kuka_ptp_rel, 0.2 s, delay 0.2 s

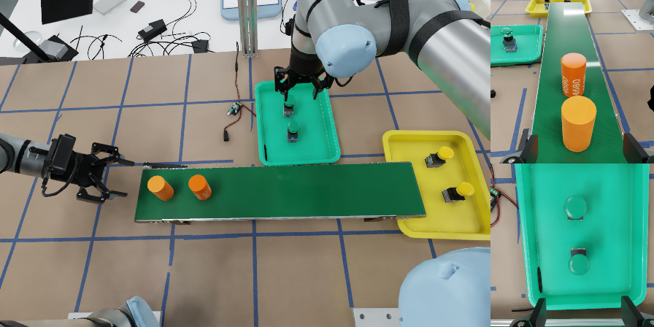R joints 100 -66 78 -103 -89 10, 630 -131 221, 0 0 -100, 1 -100 0, 71. L joints -55 -96 -117 -99 51 144, 429 311 173, -4 -82 -57, -100 5 0, 82. Camera 184 -18 792, 41 5 -91, -1 -100 -6

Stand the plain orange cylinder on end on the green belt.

L: PTP_REL {A1 -0.02, A2 -0.09, A3 -0.05, A4 0.15, A5 -0.01, A6 -0.02}
L: GRIP(82.0)
